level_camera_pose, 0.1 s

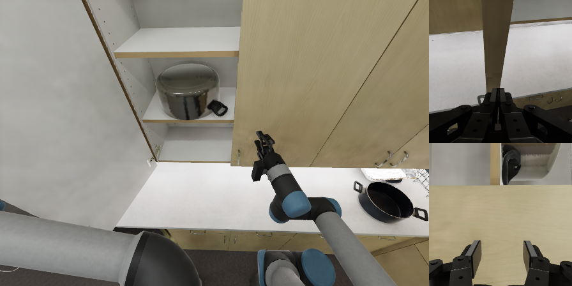R 167 502 484, -22 0 98, 0 -100 0, 45. L -521 500 144, 21 71 67, 97 -7 -23, 1. Camera 1161, -2 73 68, 100 2 0
R542625371478500598500400500045 L370625286521571567597493477001

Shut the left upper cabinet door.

L364627286526566571596482481000
